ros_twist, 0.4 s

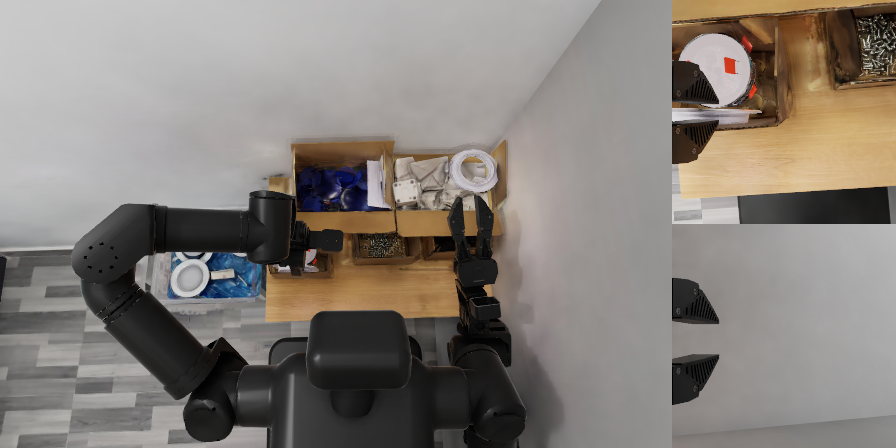R 367 -251 365, 87 13 47, 9 -99 10, 30. L 295 120 129, 0 0 -100, -100 9 0, 15. Camera 59 19 1176, 31 1 -95, -1 -100 -1

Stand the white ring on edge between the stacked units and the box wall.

right_twist: {linear: {x: 0.000, y: 0.000, z: 0.000}, angular: {x: 0.00, y: 0.00, z: 0.00}}
right_gripper: {position: 0.030}
left_twist: {linear: {x: -0.001, y: 0.003, z: 0.026}, angular: {x: 0.00, y: 0.00, z: 0.00}}
left_gripper: {position: 0.016}
